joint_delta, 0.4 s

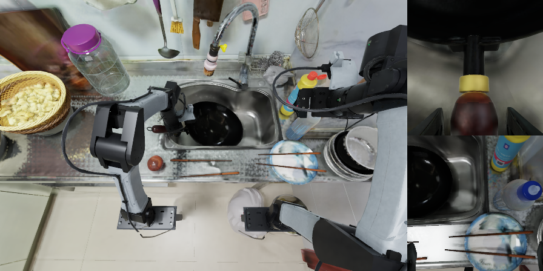R joints -13 77 99 -84 -6 -10, 275 -277 310, 48 0 -88, -2 -100 -1, 98. L joints -11 118 78 -50 2 55, 363 155 -1, 0 -3 -100, -91 -41 1, 51. Camera 4 8 709, 42 2 -91, 1 -100 -2

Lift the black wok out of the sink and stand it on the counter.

L500500498500500500495
